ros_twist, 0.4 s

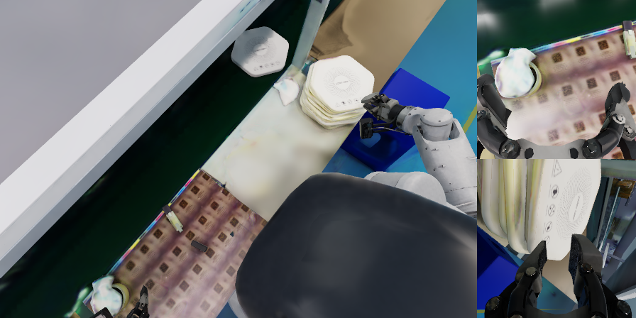R 142 -649 124, 78 -24 -58, 55 -18 82, 27. L 350 339 156, 77 -23 -59, -27 -96 2, 120. Camera 198 19 967, 19 -24 -95, -78 -63 0

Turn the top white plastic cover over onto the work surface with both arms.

right_twist: {linear: {x: -0.013, y: -0.003, z: 0.002}, angular: {x: -0.01, y: 0.01, z: 0.00}}
right_gripper: {position: 0.028}
left_twist: {linear: {x: 0.000, y: 0.000, z: 0.000}, angular: {x: 0.00, y: 0.00, z: 0.00}}
left_gripper: {position: 0.120}
